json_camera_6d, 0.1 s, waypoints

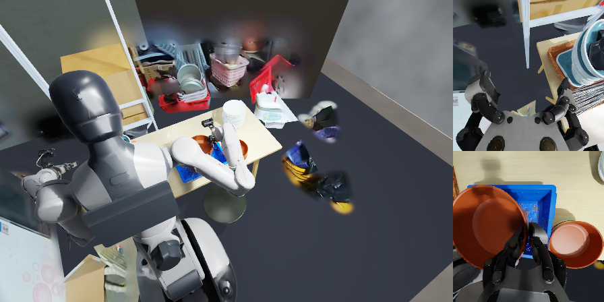R -100 -67 1363, -40 15 90, 83 -35 43, 9. L -910 74 1211, -18 -29 94, 97 -19 13, 121. Camera 1254, 0 -60 -80
{"right": {"position": [-0.100, -0.067, 1.363], "rotation": [-0.383, -0.924, -0.016, 0.833, -0.353, 0.426], "gripper": 0.009}, "left": {"position": [-0.910, 0.074, 1.211], "rotation": [-0.137, -0.938, -0.319, 0.975, -0.185, 0.127], "gripper": 0.121}}

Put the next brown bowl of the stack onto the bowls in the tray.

{"right": {"position": [-0.119, -0.056, 1.369], "rotation": [-0.384, -0.923, -0.019, 0.829, -0.354, 0.432], "gripper": 0.000}, "left": {"position": [-0.910, 0.074, 1.211], "rotation": [-0.137, -0.938, -0.319, 0.975, -0.185, 0.127], "gripper": 0.121}}
